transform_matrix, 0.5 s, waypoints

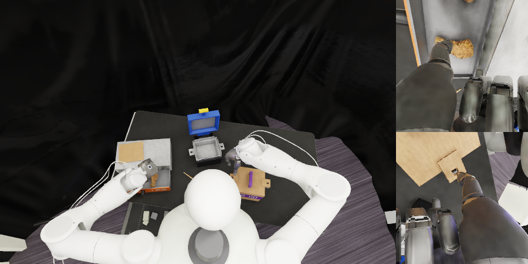R 390 -141 170, -41 -9 -91, -87 -26 42, 55, tips -47 -66 205, -45 -133 203, -23 -72 106, -6 -78 95, 15 -80 89. L 381 303 87, 19 28 -94, 83 -56 0, 66, tips -53 61 200, -52 142 201, -18 76 104, 0 81 93, 21 83 87. Camera 10 32 1243, 48 1 -88, 2 -100 0
right matrix: 0.275 -0.871 -0.406 0.390 -0.961 -0.260 -0.092 -0.141 -0.026 0.416 -0.909 0.170; gripper: 0.055; thumb: -0.047 -0.066 0.205; index: -0.045 -0.133 0.203; middle: -0.023 -0.072 0.106; ring: -0.006 -0.078 0.095; little: 0.015 -0.080 0.089
left matrix: 0.525 0.829 0.194 0.381 0.779 -0.559 0.282 0.303 0.342 0.003 -0.940 0.087; gripper: 0.066; thumb: -0.053 0.061 0.200; index: -0.052 0.142 0.201; middle: -0.018 0.076 0.104; ring: 0.000 0.081 0.093; little: 0.021 0.083 0.087

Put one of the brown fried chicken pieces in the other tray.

right matrix: 0.275 -0.871 -0.406 0.390 -0.961 -0.260 -0.092 -0.141 -0.025 0.416 -0.909 0.170; gripper: 0.057
left matrix: 0.526 0.829 0.191 0.379 0.779 -0.560 0.282 0.304 0.340 0.001 -0.940 0.036; gripper: 0.068; thumb: -0.053 0.062 0.200; index: -0.051 0.142 0.201
